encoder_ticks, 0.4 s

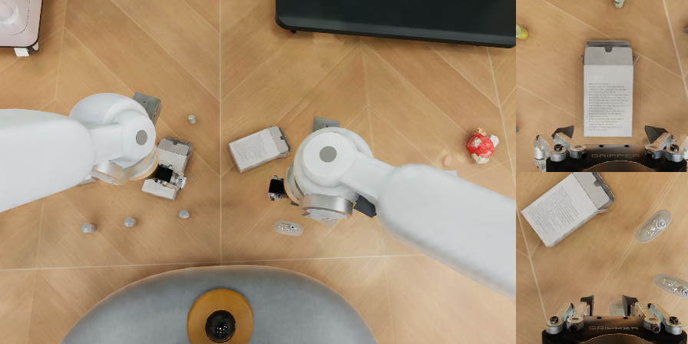R joints -25 59 -52 77 130 -22 62, 391 -137 119, 0 0 -100, -24 -97 0, 35. L joints 3 -73 94 -54 -126 35 -25, 446 130 75, 0 0 -100, -30 -95 0, 90. Camera 306 -3 776, 21 -12 -97, -5 -99 11
1764,2722,1459,2924,3523,1800,2752,35,2084,1215,3115,1429,610,2444,1768,90

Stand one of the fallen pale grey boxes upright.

1740,2679,1452,2982,3514,1822,2750,34,2084,1215,3115,1429,610,2444,1769,90
